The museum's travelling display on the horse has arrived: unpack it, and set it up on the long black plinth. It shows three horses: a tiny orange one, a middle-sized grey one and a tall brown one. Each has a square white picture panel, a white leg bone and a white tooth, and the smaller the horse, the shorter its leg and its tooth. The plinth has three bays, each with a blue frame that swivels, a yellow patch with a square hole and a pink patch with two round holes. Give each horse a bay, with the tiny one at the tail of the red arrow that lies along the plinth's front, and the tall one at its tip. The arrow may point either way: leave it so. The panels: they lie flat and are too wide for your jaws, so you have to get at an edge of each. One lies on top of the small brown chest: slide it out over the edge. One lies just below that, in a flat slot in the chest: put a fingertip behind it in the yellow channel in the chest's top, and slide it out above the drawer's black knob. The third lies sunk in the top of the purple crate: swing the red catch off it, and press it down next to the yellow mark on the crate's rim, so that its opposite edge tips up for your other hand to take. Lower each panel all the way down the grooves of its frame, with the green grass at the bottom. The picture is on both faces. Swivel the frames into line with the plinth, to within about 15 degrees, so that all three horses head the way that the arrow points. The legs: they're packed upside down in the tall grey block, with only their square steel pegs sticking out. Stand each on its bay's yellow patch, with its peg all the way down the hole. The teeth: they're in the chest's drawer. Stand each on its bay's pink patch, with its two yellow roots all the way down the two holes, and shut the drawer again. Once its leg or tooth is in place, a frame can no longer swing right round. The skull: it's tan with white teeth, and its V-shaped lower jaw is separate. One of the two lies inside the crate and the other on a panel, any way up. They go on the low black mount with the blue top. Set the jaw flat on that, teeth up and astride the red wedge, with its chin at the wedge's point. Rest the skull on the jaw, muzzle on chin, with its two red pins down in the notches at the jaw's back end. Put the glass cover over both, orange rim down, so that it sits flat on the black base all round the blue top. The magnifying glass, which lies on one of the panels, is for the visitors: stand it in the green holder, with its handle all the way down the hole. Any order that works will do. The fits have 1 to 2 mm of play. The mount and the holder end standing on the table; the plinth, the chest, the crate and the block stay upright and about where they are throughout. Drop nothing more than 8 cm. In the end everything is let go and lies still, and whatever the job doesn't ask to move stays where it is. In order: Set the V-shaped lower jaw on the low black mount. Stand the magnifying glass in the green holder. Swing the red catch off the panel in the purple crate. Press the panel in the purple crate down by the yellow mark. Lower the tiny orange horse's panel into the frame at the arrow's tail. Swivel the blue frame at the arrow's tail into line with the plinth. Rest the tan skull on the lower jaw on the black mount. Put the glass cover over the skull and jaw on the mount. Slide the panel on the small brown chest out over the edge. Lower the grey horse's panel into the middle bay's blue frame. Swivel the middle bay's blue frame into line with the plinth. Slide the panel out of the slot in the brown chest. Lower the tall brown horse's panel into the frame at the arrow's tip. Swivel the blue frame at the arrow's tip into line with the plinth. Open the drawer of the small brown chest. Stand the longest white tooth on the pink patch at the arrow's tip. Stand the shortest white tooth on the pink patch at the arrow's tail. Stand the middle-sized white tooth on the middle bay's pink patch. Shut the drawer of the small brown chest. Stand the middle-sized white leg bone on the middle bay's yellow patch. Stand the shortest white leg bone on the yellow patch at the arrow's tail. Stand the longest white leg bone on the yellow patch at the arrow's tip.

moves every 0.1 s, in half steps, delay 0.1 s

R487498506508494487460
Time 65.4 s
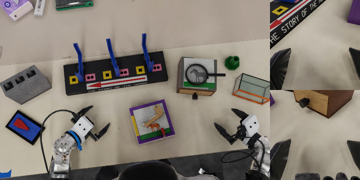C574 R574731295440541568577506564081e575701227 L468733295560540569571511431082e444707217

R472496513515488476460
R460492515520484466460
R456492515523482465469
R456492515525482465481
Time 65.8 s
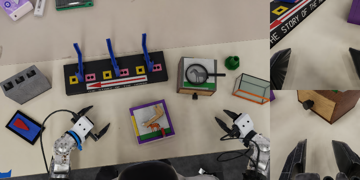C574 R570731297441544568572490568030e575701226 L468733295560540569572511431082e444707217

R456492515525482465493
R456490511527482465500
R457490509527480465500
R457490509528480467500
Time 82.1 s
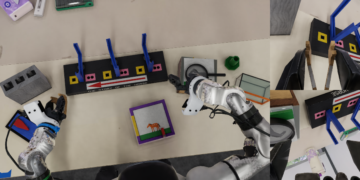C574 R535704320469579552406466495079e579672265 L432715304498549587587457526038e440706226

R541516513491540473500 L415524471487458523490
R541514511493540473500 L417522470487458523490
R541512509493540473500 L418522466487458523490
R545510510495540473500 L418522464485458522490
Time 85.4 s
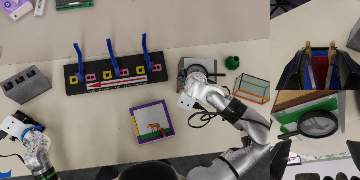C574 R548707323522584549409501541079e574667271 L393727287426549545552500586038e444709226

L504508502
L502510500
L500512500
L500512500
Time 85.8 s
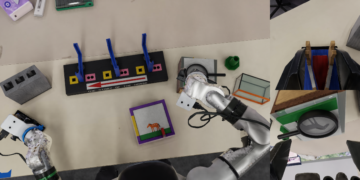C574 R548707323522584549409501541079e574667271 L393727287425549545552502586038e444709226

L502512500
L502512500
L502514500
L500514498
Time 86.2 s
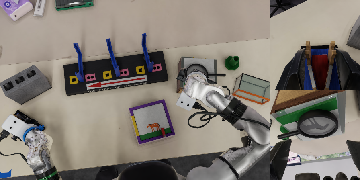C574 R548707323522584549409501541079e574667271 L393728287425549545552501586038e445710226

L500514498
L502514496
L502514496
L502514496
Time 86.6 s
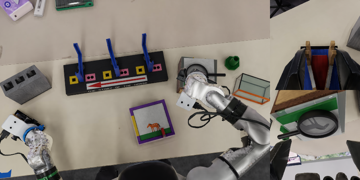C574 R548707323522584549409501541079e574667271 L393728287424547545552501586038e445710226

L502514496
L502514496
L504512497
L504510497
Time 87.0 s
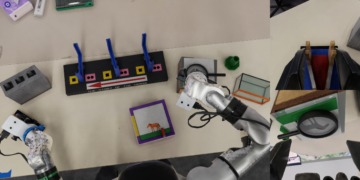C574 R548707323522584549409501541079e574667271 L393729287425548545551501586038e445710226

L502504498
L502504498
L502504498
L502504498
L500502498500500500514
L500502498500500500511
L500502500500500500509
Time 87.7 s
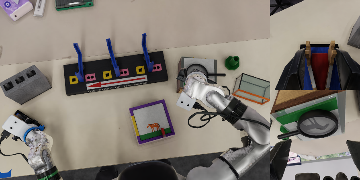C574 R548707323522584549409501541079e574667271 L394731287425550544552502586043e445710226

L495484507505500505500
L495484509505500505500
L497488508
R503512506 L497470506
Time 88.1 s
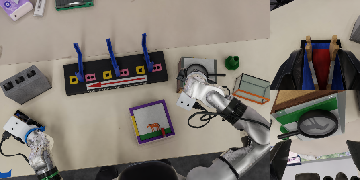C574 R548707323522584549409501541079e574667271 L394731287425550544552501586048e445710226

R504522513 L498456502
R506528515 L500450500
R505518511 L502468500
R507516509 L502486500
